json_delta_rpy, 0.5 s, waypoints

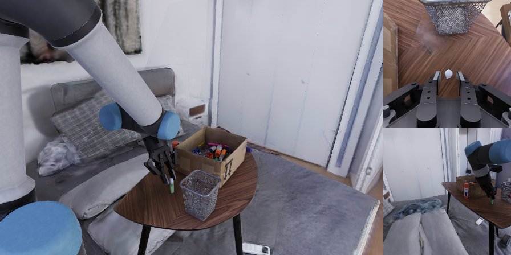R 412 75 58, -4 -44 -89, -100 9 0, 26. Camera -88 -359 544, 75 51 -42, 57 -82 1

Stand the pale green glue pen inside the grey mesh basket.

{"arm": {"position": {"x": -0.4, "y": -1.4, "z": 2.2}, "rotation": {"roll": 2.6, "pitch": -0.4, "yaw": 0.0}}}
